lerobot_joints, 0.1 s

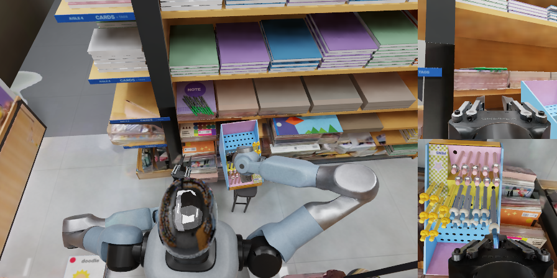R joints -104 -40 74 128 -36 13 -46, 480 -144 226, 59 13 -80, -23 97 -2, 9. L joints 34 -39 48 -121 -26 -17 -60, 468 74 203, 96 -25 13, -25 -97 0, 31. Camera -141 -49 1286, 55 2 -83, 4 -100 0
{"right_j1.pos": -104.1, "right_j2.pos": -40.4, "right_j3.pos": 73.8, "right_j4.pos": 128.4, "right_j5.pos": -35.9, "right_j6.pos": 12.6, "right_j7.pos": -45.8, "right_grip.pos": 8, "left_j1.pos": 33.9, "left_j2.pos": -39.4, "left_j3.pos": 48.3, "left_j4.pos": -121.2, "left_j5.pos": -25.8, "left_j6.pos": -17.3, "left_j7.pos": -60.4, "left_grip.pos": 30}

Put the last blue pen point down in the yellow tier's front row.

{"right_j1.pos": -104.8, "right_j2.pos": -40.6, "right_j3.pos": 73.7, "right_j4.pos": 128.3, "right_j5.pos": -36.5, "right_j6.pos": 12.1, "right_j7.pos": -45.7, "right_grip.pos": 0, "left_j1.pos": 33.9, "left_j2.pos": -39.4, "left_j3.pos": 48.3, "left_j4.pos": -121.2, "left_j5.pos": -25.8, "left_j6.pos": -17.3, "left_j7.pos": -60.4, "left_grip.pos": 31}
